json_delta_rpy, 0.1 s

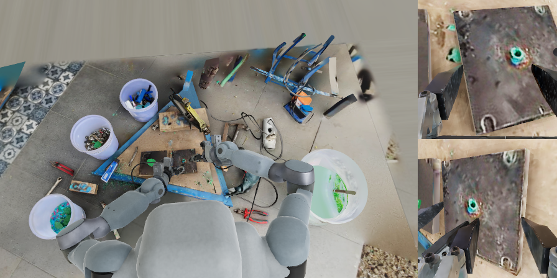R 478 25 34, 17 55 -82, 8 -84 -54, 45. L 472 110 27, 59 -31 -75, -22 -95 22, 69. Camera 25 -37 1443, 37 -2 -93, -9 -100 -2

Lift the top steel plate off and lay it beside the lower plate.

{"right": {"position": {"x": -0.4, "y": -1.1, "z": -1.7}, "rotation": {"roll": -0.2, "pitch": 0.0, "yaw": -0.1}, "grip": 0.40}, "left": {"position": {"x": 0.1, "y": 2.2, "z": -1.8}, "rotation": {"roll": 0.2, "pitch": 0.0, "yaw": 0.2}, "grip": 0.64}}
